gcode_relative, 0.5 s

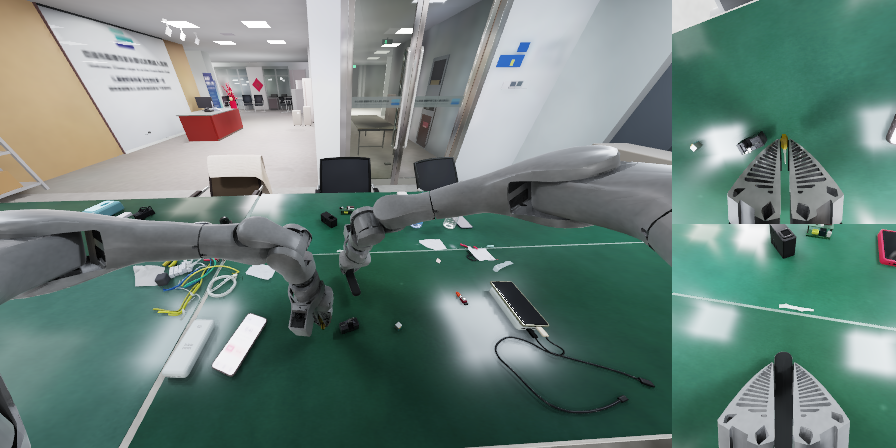R 558 -23 54, 37 8 -93, 21 -98 0, 31. L 354 68 55, 8 -15 -99, 16 98 -13, 12. Base. Camera 51 27 646, 81 0 -59, -1 -100 -1

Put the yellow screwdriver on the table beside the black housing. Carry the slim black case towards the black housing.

T1 G91 G1 X0.4 Y-0.7 Z-22.6 A-0.1 B0.1 C0.0 S26.5
T2 G91 G1 X1.7 Y-4.6 Z-20.6 A-0.4 B-0.8 C-0.1 S7.1
